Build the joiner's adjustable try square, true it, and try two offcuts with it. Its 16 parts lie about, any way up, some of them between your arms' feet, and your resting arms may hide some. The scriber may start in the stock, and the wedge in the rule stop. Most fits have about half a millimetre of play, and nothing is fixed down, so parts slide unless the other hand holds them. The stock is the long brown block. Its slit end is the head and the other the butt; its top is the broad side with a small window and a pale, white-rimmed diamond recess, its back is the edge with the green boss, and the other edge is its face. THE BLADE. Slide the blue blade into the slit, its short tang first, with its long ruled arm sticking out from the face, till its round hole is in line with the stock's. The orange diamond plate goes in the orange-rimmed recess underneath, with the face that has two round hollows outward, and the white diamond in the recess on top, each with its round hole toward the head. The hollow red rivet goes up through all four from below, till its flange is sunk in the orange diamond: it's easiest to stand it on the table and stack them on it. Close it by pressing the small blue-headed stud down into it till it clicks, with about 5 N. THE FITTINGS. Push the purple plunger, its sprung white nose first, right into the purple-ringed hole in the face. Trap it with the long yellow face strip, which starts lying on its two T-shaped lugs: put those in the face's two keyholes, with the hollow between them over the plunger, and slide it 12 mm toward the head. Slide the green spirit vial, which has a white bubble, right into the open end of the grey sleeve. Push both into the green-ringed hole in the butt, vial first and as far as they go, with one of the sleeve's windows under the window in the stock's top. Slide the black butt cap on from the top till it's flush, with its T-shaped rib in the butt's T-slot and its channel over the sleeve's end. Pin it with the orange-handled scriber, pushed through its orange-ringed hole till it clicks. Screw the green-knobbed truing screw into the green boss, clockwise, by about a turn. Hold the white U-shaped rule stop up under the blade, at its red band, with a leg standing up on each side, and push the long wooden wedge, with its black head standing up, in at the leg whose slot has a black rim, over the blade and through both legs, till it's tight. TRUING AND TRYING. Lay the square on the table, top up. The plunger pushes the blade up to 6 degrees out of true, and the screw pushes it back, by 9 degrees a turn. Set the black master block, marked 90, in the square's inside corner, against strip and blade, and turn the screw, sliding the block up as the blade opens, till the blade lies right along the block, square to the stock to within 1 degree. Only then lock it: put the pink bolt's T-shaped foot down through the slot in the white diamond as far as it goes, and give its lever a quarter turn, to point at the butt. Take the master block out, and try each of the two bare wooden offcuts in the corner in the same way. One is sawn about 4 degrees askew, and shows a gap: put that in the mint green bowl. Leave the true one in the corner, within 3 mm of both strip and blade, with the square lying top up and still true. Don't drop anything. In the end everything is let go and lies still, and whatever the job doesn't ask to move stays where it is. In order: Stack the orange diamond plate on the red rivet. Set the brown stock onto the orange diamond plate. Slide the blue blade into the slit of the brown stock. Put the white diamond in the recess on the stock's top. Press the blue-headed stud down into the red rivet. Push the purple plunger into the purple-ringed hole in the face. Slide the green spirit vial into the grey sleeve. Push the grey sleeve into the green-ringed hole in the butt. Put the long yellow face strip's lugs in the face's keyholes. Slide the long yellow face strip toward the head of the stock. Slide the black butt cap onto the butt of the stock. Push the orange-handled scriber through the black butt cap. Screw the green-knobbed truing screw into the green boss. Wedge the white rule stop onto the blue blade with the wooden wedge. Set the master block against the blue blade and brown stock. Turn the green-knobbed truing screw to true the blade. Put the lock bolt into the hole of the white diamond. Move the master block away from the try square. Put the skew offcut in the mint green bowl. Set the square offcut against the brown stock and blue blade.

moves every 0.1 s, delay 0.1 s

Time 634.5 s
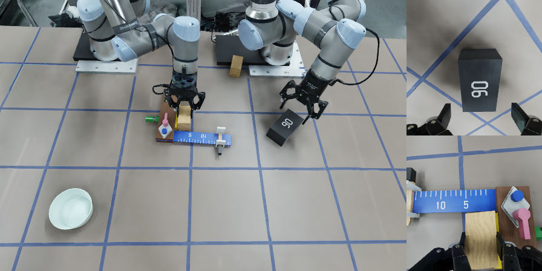C560 R490690380498594467400500506045 L583679373476594475573500431088

R500505500
R500504500
R500504500
R500503500
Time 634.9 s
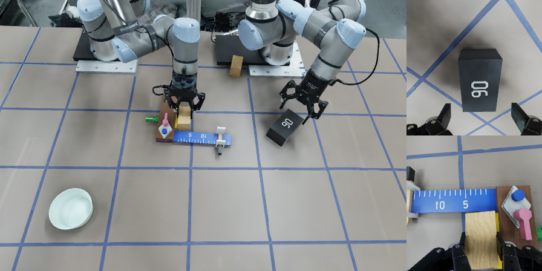C560 R490691380498594467400500506045 L583679373476594475573500431088

R500503500
R500502500
R500502500
hold
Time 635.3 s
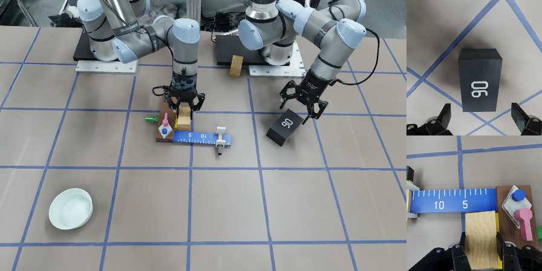C560 R490691380498594467400500506045 L583679373476594475573500431088

R500502500
R500502500
R500500500
hold
R500499501
